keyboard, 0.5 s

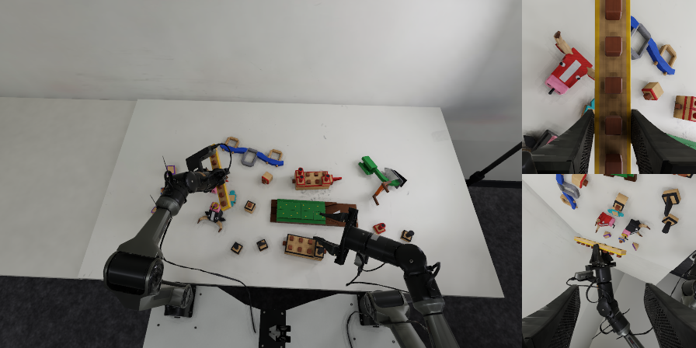R 158 741 244, -75 45 48, -27 46 -85, 59. L -150 849 447, 29 82 49, 86 -45 24, 31. Camera 996, -1 88 48, 100 1 0

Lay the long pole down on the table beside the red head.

L> a63 f21 w12 i1 e4 j13 x31
